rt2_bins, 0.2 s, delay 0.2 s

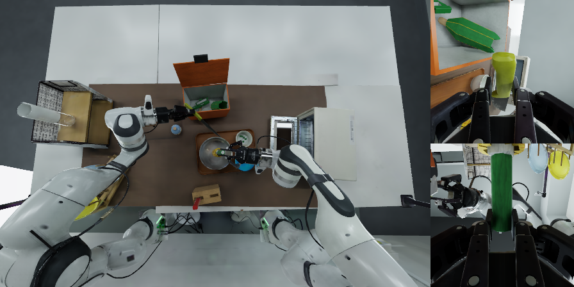R 453 -50 232, 13 99 -7, -99 13 2, 24. L 648 98 223, 19 -92 -33, 11 -31 94, 30. Camera 435 -17 874, 9 0 -100, 0 -100 0

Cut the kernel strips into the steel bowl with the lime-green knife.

0 128 128 128 129 128 128 255 129 128 128 128 128 129 254
